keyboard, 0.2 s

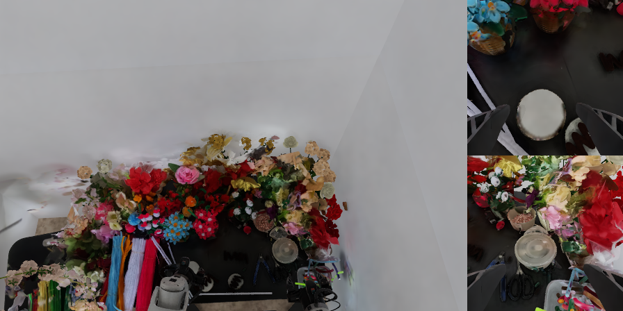R 203 1322 237, -13 58 80, 98 -3 18, 82. L -198 1425 284, 13 85 51, 98 -2 -22, 72. Camera 1495, -2 88 47, 100 2 0

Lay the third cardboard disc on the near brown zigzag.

L> a1 f1
